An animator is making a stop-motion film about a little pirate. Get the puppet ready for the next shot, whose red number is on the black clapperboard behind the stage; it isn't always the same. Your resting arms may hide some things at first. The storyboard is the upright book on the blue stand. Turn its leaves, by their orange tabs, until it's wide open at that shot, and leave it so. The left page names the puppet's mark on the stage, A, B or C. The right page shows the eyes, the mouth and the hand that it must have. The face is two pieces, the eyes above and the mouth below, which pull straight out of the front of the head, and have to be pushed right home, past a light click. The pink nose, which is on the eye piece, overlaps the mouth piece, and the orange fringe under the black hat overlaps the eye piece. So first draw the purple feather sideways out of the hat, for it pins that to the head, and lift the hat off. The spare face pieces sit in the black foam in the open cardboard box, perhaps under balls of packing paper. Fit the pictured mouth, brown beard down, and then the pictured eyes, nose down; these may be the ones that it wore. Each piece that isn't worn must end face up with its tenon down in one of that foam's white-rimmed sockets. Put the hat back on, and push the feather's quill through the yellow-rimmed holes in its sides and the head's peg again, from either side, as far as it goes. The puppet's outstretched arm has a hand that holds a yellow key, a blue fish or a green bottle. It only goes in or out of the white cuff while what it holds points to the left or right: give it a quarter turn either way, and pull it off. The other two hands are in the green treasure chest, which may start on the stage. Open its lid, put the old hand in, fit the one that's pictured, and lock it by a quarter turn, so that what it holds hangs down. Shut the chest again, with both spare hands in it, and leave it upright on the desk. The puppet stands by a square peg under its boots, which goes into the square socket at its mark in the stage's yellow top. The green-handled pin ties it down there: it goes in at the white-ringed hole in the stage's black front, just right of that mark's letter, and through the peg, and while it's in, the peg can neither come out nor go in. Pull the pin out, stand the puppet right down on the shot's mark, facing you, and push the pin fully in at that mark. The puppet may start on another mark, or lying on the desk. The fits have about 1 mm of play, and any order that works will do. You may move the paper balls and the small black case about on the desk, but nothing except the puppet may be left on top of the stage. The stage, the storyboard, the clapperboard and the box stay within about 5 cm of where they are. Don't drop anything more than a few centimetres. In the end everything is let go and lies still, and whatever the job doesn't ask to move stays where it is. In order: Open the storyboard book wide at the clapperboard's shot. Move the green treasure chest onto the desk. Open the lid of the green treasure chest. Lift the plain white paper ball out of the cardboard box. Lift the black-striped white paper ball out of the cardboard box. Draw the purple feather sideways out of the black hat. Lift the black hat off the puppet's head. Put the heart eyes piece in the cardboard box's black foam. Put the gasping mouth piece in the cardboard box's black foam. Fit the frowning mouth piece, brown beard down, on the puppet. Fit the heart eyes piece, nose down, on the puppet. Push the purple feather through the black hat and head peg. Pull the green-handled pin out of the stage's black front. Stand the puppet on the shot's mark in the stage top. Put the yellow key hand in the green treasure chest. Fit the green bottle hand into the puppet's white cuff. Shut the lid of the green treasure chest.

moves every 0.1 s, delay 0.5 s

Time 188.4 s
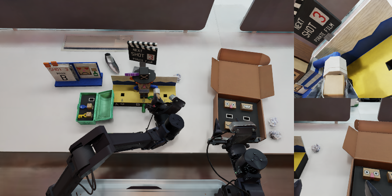C563 R572672316496521598600502504071 L511692350485520597575566498020

L502502497499500489500
L502502497
L502502497
L502502497
